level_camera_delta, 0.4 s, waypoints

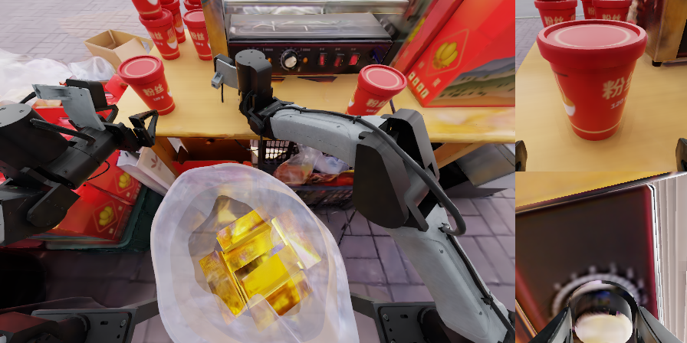R -11 272 512, 0 0 100, 20 -98 0, 41. L -281 272 306, 17 16 97, 99 -1 -17, 98. Camera 344, 1 87 49, 100 -1 0

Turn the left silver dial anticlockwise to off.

R499502502499497483524 L500500500500500500501
